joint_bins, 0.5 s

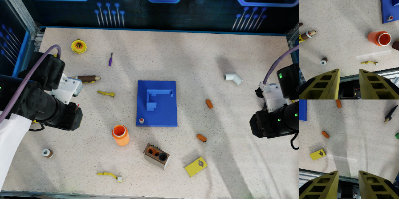R joints 10 78 86 -87 0 -2, 244 -266 233, 18 4 -98, 21 -98 0, 27. L joints -10 79 86 -86 2 1, 245 256 235, 18 -5 -98, -19 -98 2, 26. Camera 34 34 826, 43 1 -90, 4 -100 1

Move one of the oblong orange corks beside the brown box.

128 128 128 128 128 128 74 128 128 127 129 128 129 68
